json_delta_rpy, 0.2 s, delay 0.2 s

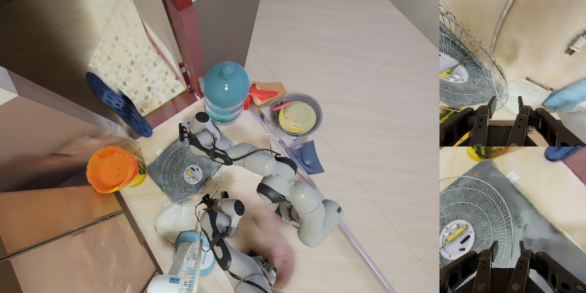R 816 -182 111, 17 35 -92, 69 -71 -14, 44. L 496 85 123, 37 43 -83, -82 57 -6, 44. Camera 528 -131 1191, 10 -14 -99, -81 -59 0

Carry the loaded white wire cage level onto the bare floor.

{"right": {"position": {"x": 1.4, "y": 2.5, "z": -8.3}}, "left": {"position": {"x": 2.9, "y": 3.6, "z": -7.1}, "grip": 0.51}}
